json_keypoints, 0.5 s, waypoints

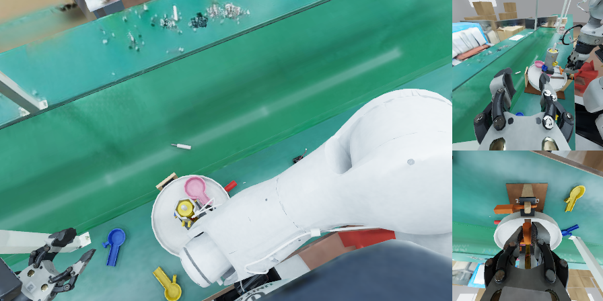R 221 28 190, 1 1 -100, -25 97 0, 16. L 346 270 331, 43 -90 -9, -90 -43 0, 50. Camera 216 4 910, 29 -14 -95, -44 -90 0
{"right": {"points": [219.6, 27.2, 309.6, 225.3, 10.5, 189.6, 216.4, 45.3, 189.7]}, "left": {"points": [295.0, 377.9, 340.8, 314.2, 254.7, 330.6, 377.9, 284.8, 330.7]}}

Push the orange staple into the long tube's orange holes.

{"right": {"points": [231.5, 30.7, 309.0, 236.3, 21.7, 189.0, 231.4, 41.1, 189.0]}, "left": {"points": [295.0, 377.8, 340.9, 313.8, 254.4, 330.5, 378.4, 284.9, 330.7]}}
